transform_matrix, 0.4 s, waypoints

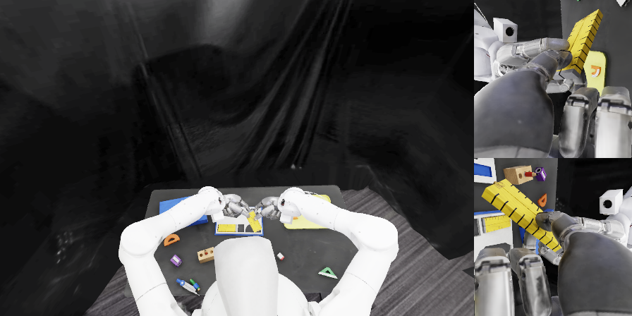R 442 -57 243, -43 74 -52, -71 7 70, 9, tips -40 -87 194, -39 -102 193, -22 -77 99, -3 -78 93, 16 -85 82. L 454 -35 254, -54 -68 -49, 72 -7 -69, 9, tips -44 82 193, -45 99 191, -28 75 100, -8 77 94, 9 86 86. Camera -46 25 1231, 66 -2 -75, -7 -100 -3
right matrix: -0.548 -0.715 -0.434 0.442 -0.674 0.070 0.735 -0.057 -0.495 0.696 -0.520 0.243; gripper: 0.009; thumb: -0.040 -0.087 0.194; index: -0.039 -0.102 0.193; middle: -0.022 -0.077 0.099; ring: -0.003 -0.078 0.093; little: 0.016 -0.085 0.082
left matrix: -0.438 0.718 -0.541 0.454 0.729 -0.069 -0.682 -0.035 -0.527 -0.693 -0.493 0.254; gripper: 0.009; thumb: -0.044 0.082 0.193; index: -0.045 0.099 0.191; middle: -0.028 0.075 0.100; ring: -0.008 0.077 0.094; little: 0.009 0.086 0.086

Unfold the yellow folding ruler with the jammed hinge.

right matrix: -0.592 -0.704 -0.392 0.451 -0.600 0.060 0.798 -0.061 -0.538 0.708 -0.458 0.243; gripper: 0.000
left matrix: -0.499 0.705 -0.504 0.461 0.663 -0.064 -0.746 -0.026 -0.558 -0.706 -0.436 0.250; gripper: 0.000
